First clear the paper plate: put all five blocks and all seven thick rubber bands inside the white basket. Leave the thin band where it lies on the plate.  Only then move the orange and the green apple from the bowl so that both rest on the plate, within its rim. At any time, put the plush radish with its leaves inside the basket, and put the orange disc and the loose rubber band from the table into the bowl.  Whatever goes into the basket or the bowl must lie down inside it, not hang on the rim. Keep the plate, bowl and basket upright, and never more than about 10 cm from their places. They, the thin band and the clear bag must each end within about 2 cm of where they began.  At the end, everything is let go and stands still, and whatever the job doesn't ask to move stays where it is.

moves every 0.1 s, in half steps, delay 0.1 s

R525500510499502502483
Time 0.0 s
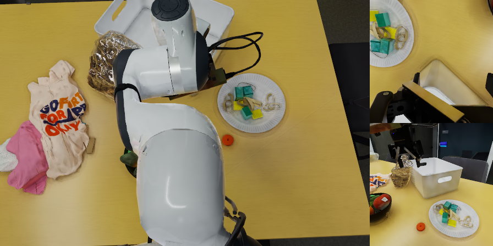C567 R504697368511599512404513475087e500600245

R550500520499502502483
R595500539495506504487
R629496556494508505500
R655498571492510509500
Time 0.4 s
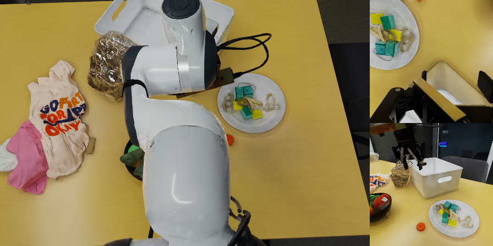C567 R513697371510599511403512478071e501600249

R665500578488512511500
R662520578485512514500
R658538578484512513500
R627568569485510511500
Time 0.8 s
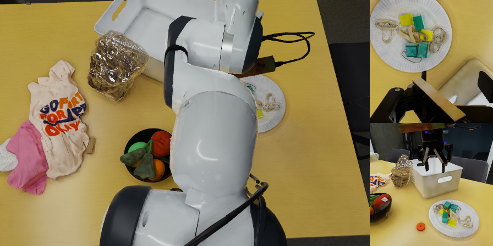C567 R537699379505600507401506486071e503601263

R601590558486508510500
R561594542487504508500
R536588532491502506500
R518554527
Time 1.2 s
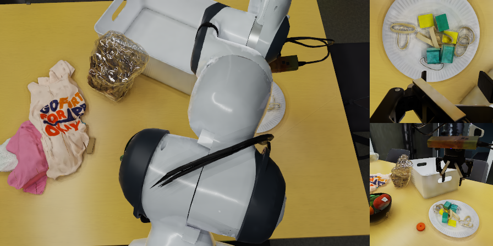C567 R549713384501600499401501490071e506605279

R511524522
R509500518
R509490516
R508488513
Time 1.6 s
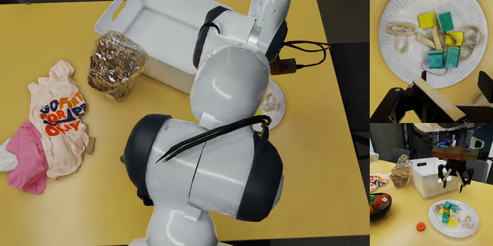C567 R549717386501600498400500490071e507607284

R506492509
R505498503
hold
hold
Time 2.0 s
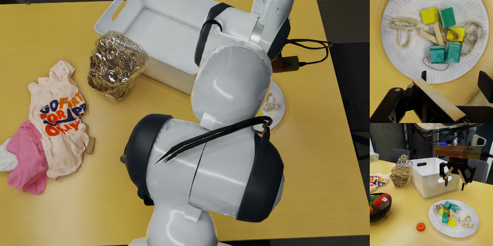C567 R550715387500600500401500490071e507607284

hold
hold
hold
hold
hold
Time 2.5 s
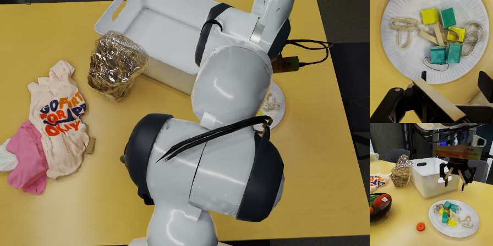C567 R550716387500600500401500490071e507607284

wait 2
R498528499
R498556496
R497592493
R496618488500502500500
R498616489
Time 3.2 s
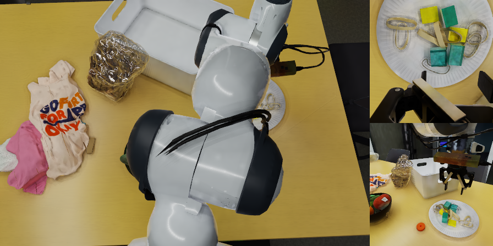C567 R550725387500600500401500490071e507609288

R500602490
R500574493
R499554494
R498536496
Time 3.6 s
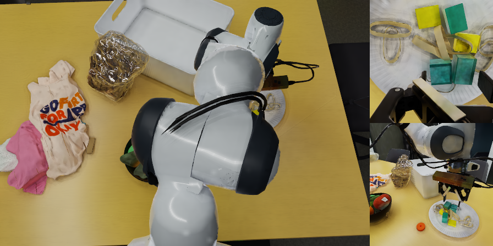C567 R550740386500600499400500491071e508612294

R498526496
R498514496
R497508493
R497502493
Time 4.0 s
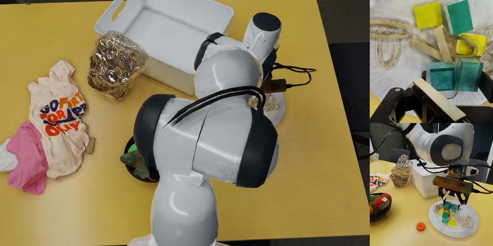C567 R550743387500600499400500491071e508613296

R497500493
R497500493
R497500493
R497500493
R497498493
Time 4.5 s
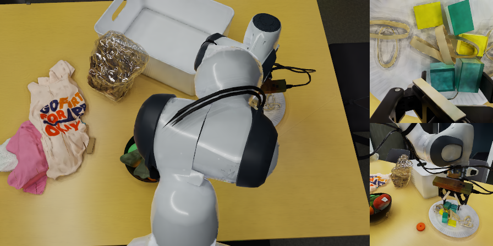C567 R550743386500600500400500491071e508613296

R496496495
R498494496
R498494496
R498494496
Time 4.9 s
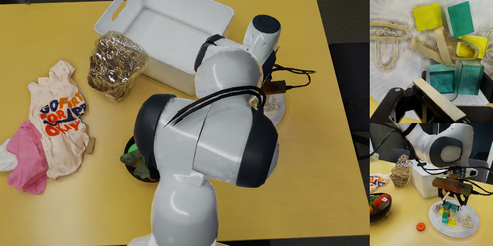C567 R550743386500600500400500490071e508613296

R499496497
hold
hold
hold
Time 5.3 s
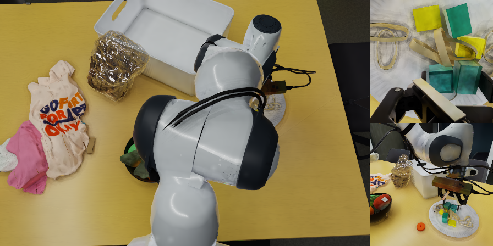C567 R550743386500600500400500490071e508613295

hold
hold
R499500502500500500460
R499500502500500500460
R501500503500500500460
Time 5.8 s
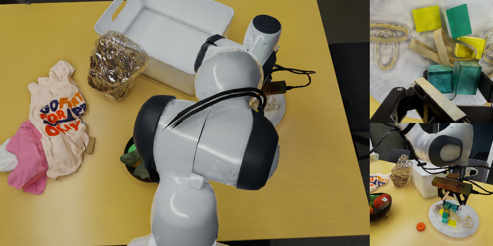C567 R550743386500600500400500490059e508613295

R502502501500500500460
R500504500498500499460
R502502501500500500460
hold
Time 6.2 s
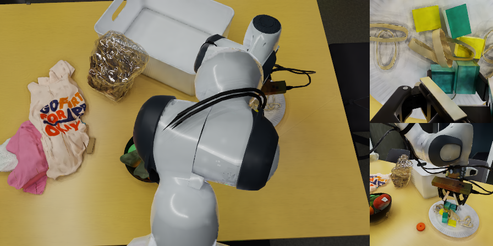C567 R550742386500600500400500490058e508612294

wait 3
R502480501
R502458501
R502426501
R500398500
R500392493
R501396488
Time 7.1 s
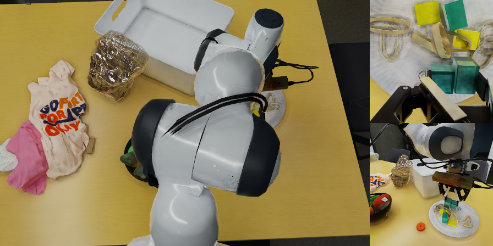C567 R550731388499600503401499489058e508610290

R503428485494502498490
R503458485492504497490
R503482485492504497490
R504492488491504499490
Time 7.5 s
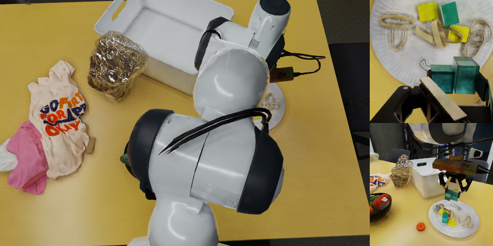C567 R549725387499600504401499489058e507608286

R504494488491504499490
R504494488492504497490
R505492493494504498490
R502492497
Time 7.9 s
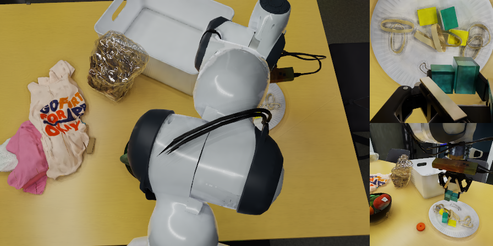C567 R550725386499600501401499490058e507608286

R500494500
hold
hold
hold
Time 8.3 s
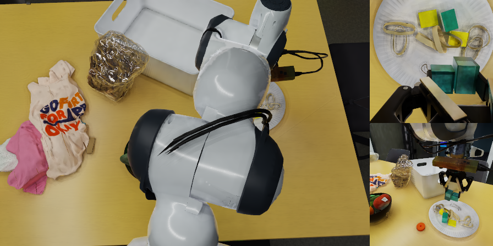C567 R550724386499600500400499491058e507608286

hold
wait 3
R500474500
R500444500
R499394502498502499490
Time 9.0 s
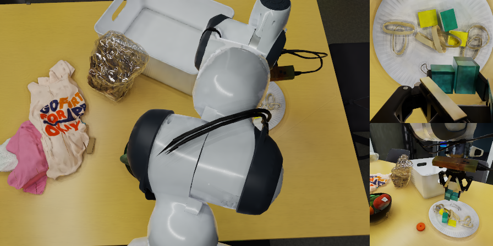C567 R550723386500600499400500491058e507607285

R494352501
R477324508498504499490
R457316516498504499490
R419344536496504499490
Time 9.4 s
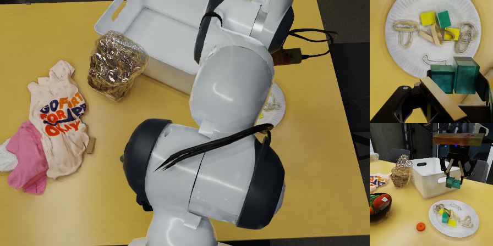C567 R548700387500600498400500492058e506605280

R388378556494504498490
R361428574492504497490
R348468587492504497490
R345504594492504497490
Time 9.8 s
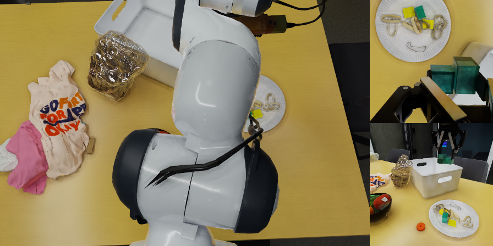C567 R529683394500600496400500495058e503605281

R347526598490504498490
R362564594490504498490
R375594589491506499490
R412634571493506500490
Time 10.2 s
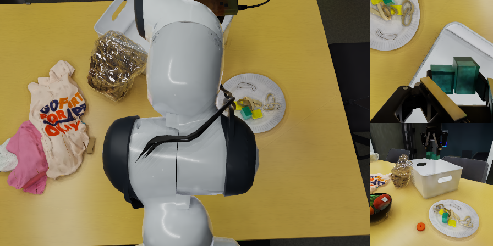C567 R506689405502600491400502496058e498610291

R440660556493506500490
R470678543496506502490
R487684533
R494670523501504506490
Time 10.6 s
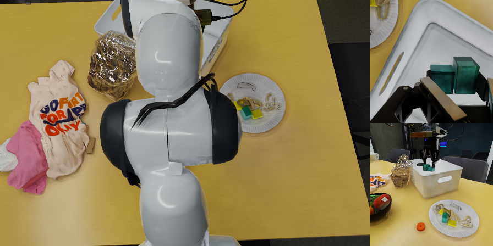C567 R500713410504599486400504499058e495618302

R493652514501504506490
R490618510503504507490
R490594510505504506490
R488568511505504506490
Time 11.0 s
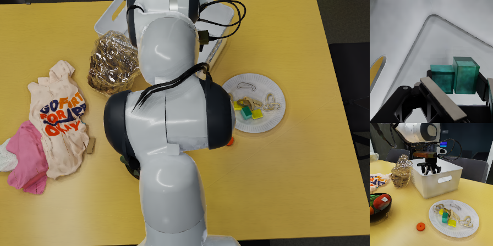C567 R500733411505598483400505499058e494624309

R489552509505502506490
R487534508506502509490
R487522508507502507490
R487514508507502507490
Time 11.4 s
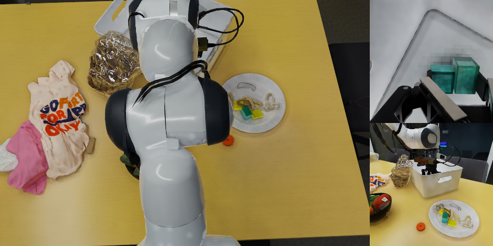C567 R500739411505598483400505500058e494626311

R488510506507502507490
R488510506504502508490
R489510505504502508490
R492508504504502505490
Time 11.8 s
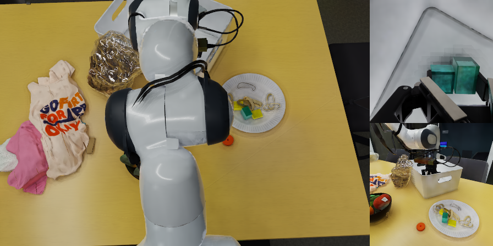C567 R499739411504599484400504500058e494626311

R498506503
hold
hold
hold
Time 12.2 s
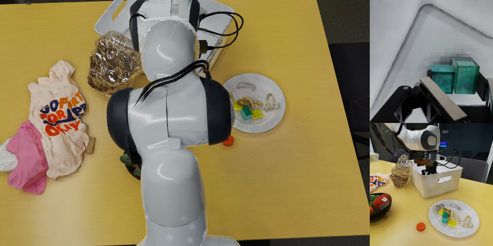C567 R499740412502599486400502501058e494626311

hold
hold
R498498499500498500514
R500498500500498500514
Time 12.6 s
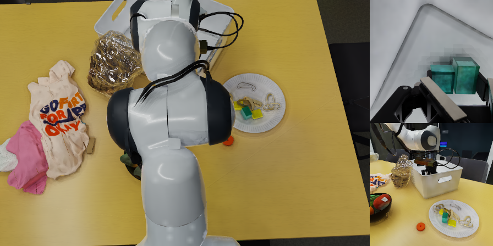C567 R499740412502599486400502501058e494626311

R500498500500498500514
R501498498500498500508
hold
hold
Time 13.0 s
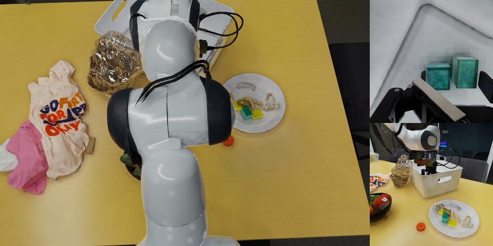C567 R498740412502599486400502501072e494626311

hold
hold
hold
hold
hold
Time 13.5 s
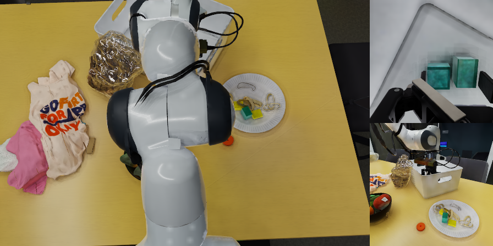C567 R498739412502599486400502500072e495625310

R501474498
R501448498
R501402498
R502368494
R508338488497498501500
R516324484
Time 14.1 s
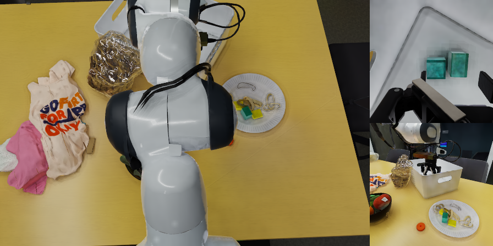C567 R498721412501599488400501500072e495620305

R538334466498490499500
R560348449501484498500
R590386423501478498500
R609420398503474499500
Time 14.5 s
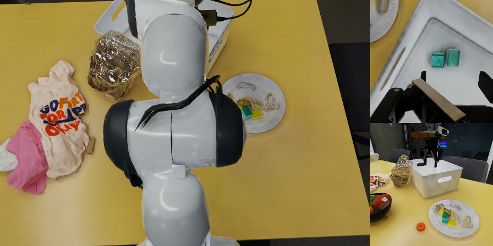C567 R504700409501600491400500494072e498613295

R623458378503470499500
R628484367504468501500
R627498366509468501500
R624506370512468501500
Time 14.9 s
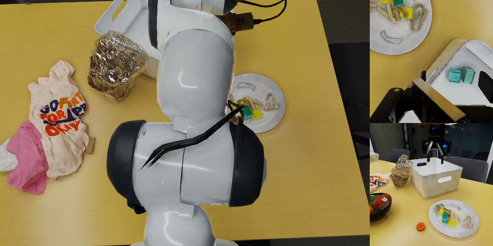C567 R526695390500600493403499477072e502605279

R620514372512470501500
R619520373510470500500
R610548387510476500500
R599576399508480498500
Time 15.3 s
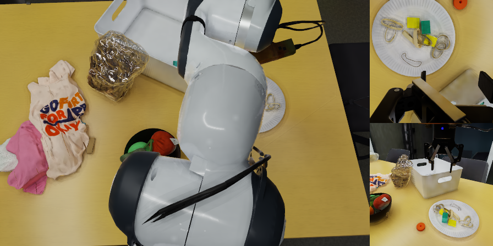C567 R542697374499600497406498465072e504601267

R573600426507488497500
R551616450502492497500
R530606474501496496500
R517592493
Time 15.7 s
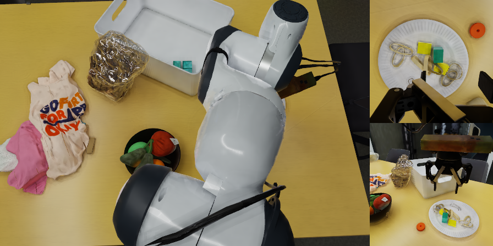C567 R551713363499600500408499460072e506601263

R514560505
R515532510
R514512515
R514500515
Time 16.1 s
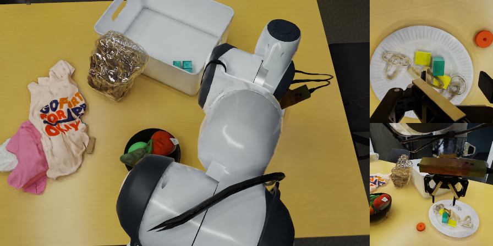C567 R551720362499600499408499460072e506601265

R514498515
R513500514
R512500511
R509502508
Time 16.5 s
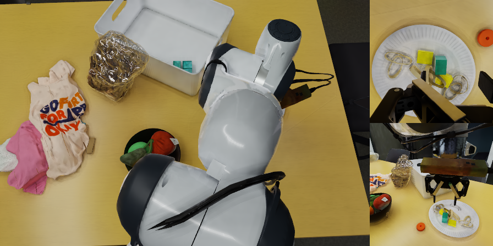C567 R552720363500600500408500460072e506601266

R505502506
R502502504
hold
hold
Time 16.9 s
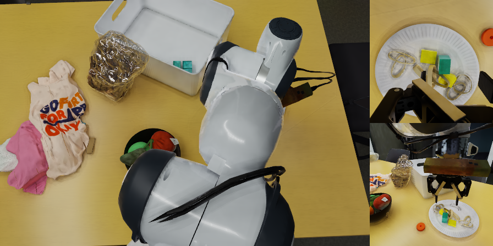C567 R553720364501600500408501460072e507602267

R497498498
R497498498
R497498498
R497498498
R497498498
R497498498
R497498498
R497522498502500501463
R497546498501500503462
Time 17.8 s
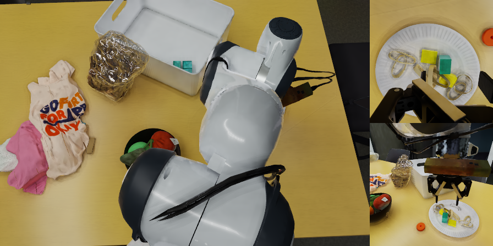C567 R553721364500600500408500460063e507602269

R498576499502500501466
R502600501500500500476
R502600501500500500486
R502592501500500500495
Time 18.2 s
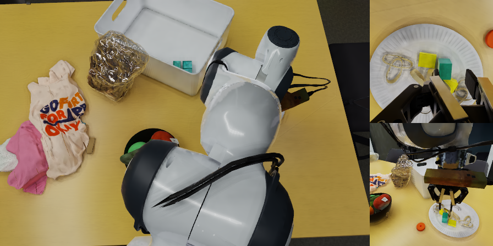C567 R552731363499600500408499460034e507603273

R503572502
R502554504
R501540503
R499532502
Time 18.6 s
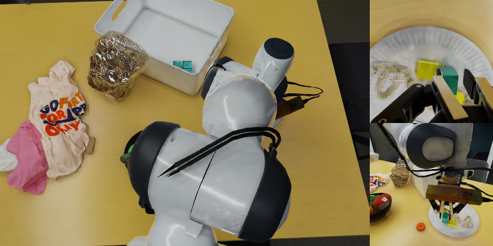C567 R553740364499600499408499460034e508605279

R497522501
R497516501
R497512501
R496510502
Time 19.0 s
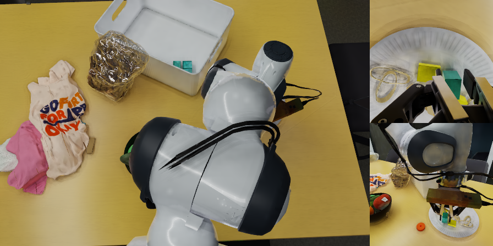C567 R553741364499600499409499460034e508606281

R494508501
R496510499
R496508499
R497506501
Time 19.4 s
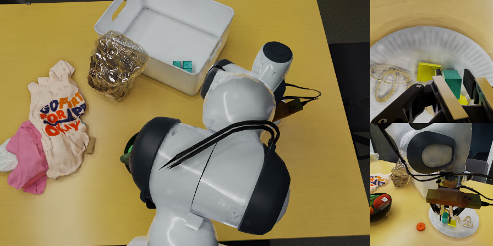C567 R553742364499600500408499460034e508606281

R498504499
hold
hold
hold
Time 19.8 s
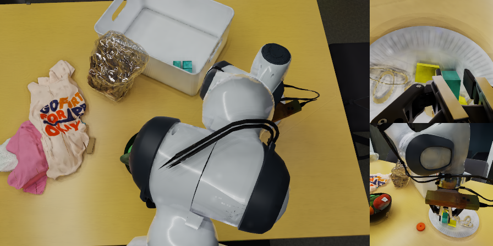C567 R553743364500600500408500460034e508606281

hold
R502498501500500500466
R502498501500500500466
R502498501500500500469
R502498501500500500477
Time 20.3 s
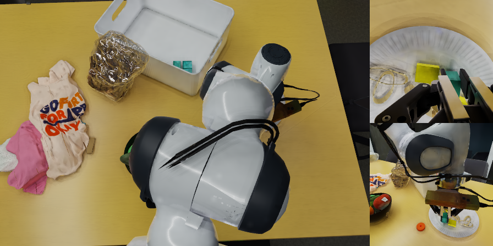C567 R553743364500600500408500460022e508606281

R502498501500500500477
R502498501500500500477
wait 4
R501476496
R500454493
R498424492
R496400488
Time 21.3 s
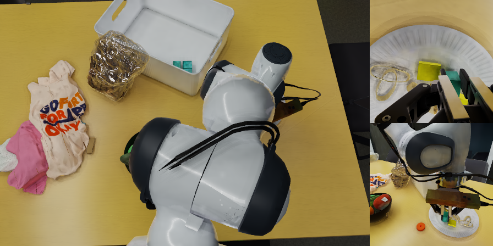C567 R553740365500600502409500459022e508605278

R496394485
R497400483
R496432481494504498490
R496462481494504498490
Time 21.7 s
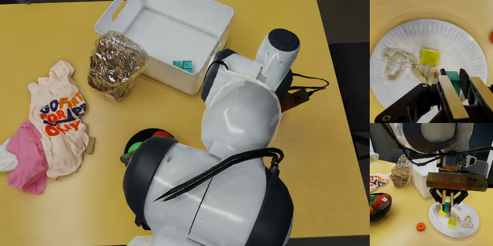C567 R553725365499600503409501458022e507602271

R498486482492504497490
R498498482491504499490
R498500482491506499490
R498500482493506500490
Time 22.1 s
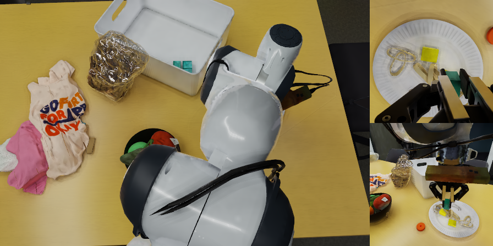C567 R553724364499600502409501458022e507602269

R499498487494504498490
R500496493
R499496497
R497494501
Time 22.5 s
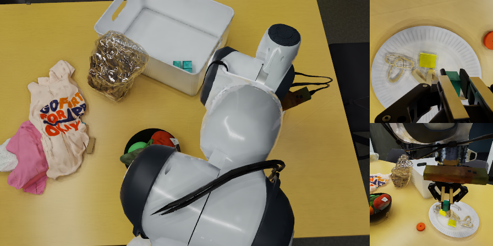C567 R553724363500600500408500460022e507602269

R496496502
R498496503
hold
hold
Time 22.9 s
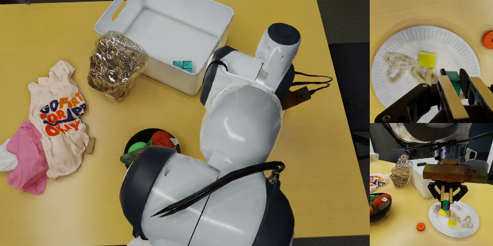C567 R553724363500600500408500460022e507602268

hold
hold
R500474500
R500446500
R492398509
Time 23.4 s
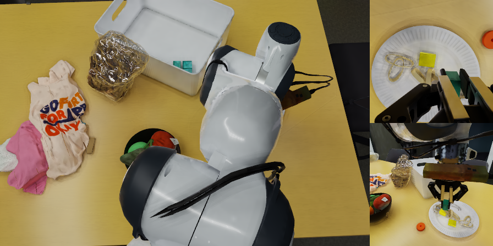C567 R553722363500600499409500460022e506602266

R483362517
R455354544
R430360566
R402402595
